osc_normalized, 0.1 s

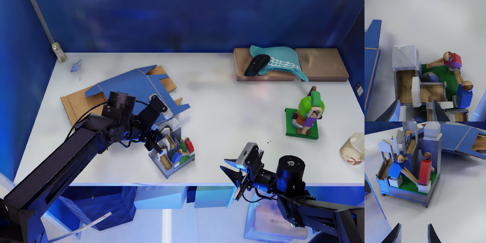R 356 -142 105, 56 79 -25, 81 -58 -1, 21. L 447 41 153, 38 -59 -71, -83 -55 0, 28. Camera -6 3 854, 57 -3 -82, -6 -100 0

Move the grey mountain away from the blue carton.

[0.003, -0.004, 0.000, 0.000, 0.000, 0.000, 0.52, 0.008, -0.011, -0.014, 0.000, 0.000, 0.000, 0.37]
